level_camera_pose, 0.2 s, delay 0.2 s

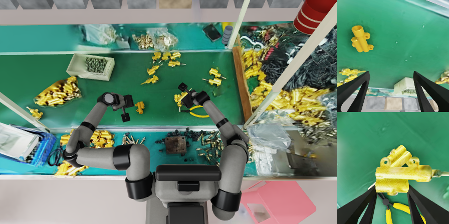R 91 1123 665, -40 85 33, 66 2 75, 48. L -275 1059 603, -11 93 36, -96 0 -28, 72. Camera 1196, -1 89 46, 100 1 0
R523781416460585533566502575048 L431765401489593536404500472072

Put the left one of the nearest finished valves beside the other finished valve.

R513780413452585521541502591005 L431765401489593536404500472073
